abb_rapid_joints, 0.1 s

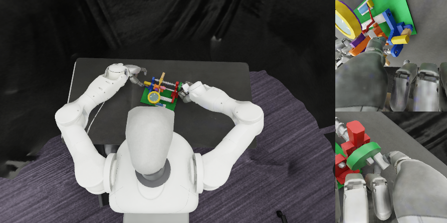R joints 89 -45 -24 87 99 -38 10, 527 -176 69, 84 40 -37, 46 -16 87, 14, tips -35 -88 193, -34 -109 193, -17 -77 100, 3 -78 93, 23 -84 83. L joints 81 -36 -1 70 -83 24 -6, 547 84 112, -16 -34 -93, 99 -11 -13, 65, tips -52 59 201, -52 136 201, -20 75 101, 1 77 96, 18 80 85. Camera -9 -42 1240, 30 -2 -95, -2 -100 1
T_ROB_R: MoveAbsJ [88.5,-45.4,-24.4,87.4,98.7,-37.8,9.6], vmax, fine, tool0;
T_ROB_R: g_MoveTo 14.0;
T_ROB_R: Set_thumb [-35.3,-87.6,192.8];
T_ROB_R: Set_index [-34.4,-109.0,192.9];
T_ROB_R: Set_middle [-17.2,-77.3,99.8];
T_ROB_R: Set_ring [2.7,-78.4,93.2];
T_ROB_R: Set_little [22.6,-83.7,83.4];
T_ROB_L: MoveAbsJ [81.2,-36.5,-1.0,70.5,-83.3,24.0,-5.8], vmax, fine, tool0;
T_ROB_L: g_MoveTo 65.5;
T_ROB_L: Set_thumb [-52.5,59.0,201.2];
T_ROB_L: Set_index [-51.5,135.9,201.2];
T_ROB_L: Set_middle [-19.7,75.0,100.6];
T_ROB_L: Set_ring [0.8,77.0,95.6];
T_ROB_L: Set_little [18.1,80.3,85.4];

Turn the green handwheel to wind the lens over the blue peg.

T_ROB_R: MoveAbsJ [88.0,-45.2,-24.6,87.4,98.6,-37.4,9.7], vmax, fine, tool0;
T_ROB_R: g_MoveTo 0.0;
T_ROB_L: g_MoveTo 67.6;
T_ROB_L: Set_thumb [-52.3,59.6,201.1];
T_ROB_L: Set_index [-51.4,135.6,201.2];
T_ROB_L: Set_ring [0.8,76.9,95.7];
T_ROB_L: Set_little [18.0,80.4,85.3];
